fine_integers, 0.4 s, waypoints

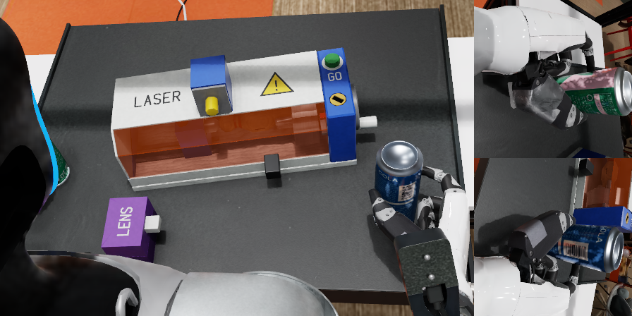R 300 -239 76, 76 63 -15, 64 -77 -4, 50, tips 11 70 185, 0 137 184, -11 83 117, -28 85 117, -46 87 119. L 357 258 84, 84 -53 -13, -53 -85 4, 51, tips 6 -67 187, -4 -137 182, -16 -83 118, -33 -83 117, -51 -87 118. Camera -117 -199 740, 55 19 -81, 11 -98 -16
29994,-23874,7582,-19695,-6738,-16695,5021,1101,7007,18533,-18,13673,18420,-1072,8256,11652,-2805,8464,11688,-4597,8718,11907,35727,25793,8437,20347,-5433,17655,5119,621,-6702,18672,-387,-13696,18219,-1560,-8335,11774,-3301,-8332,11679,-5079,-8712,11788

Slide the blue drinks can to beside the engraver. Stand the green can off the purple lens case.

30388,-24965,7587,-19629,-6790,-17374,218,1103,6998,18534,-19,13667,18419,-1071,8256,11650,-2805,8464,11688,-4597,8718,11907,36418,26192,8732,20199,-5729,18143,419,623,-6697,18673,-387,-13685,18219,-1560,-8335,11774,-3301,-8333,11677,-5079,-8712,11788
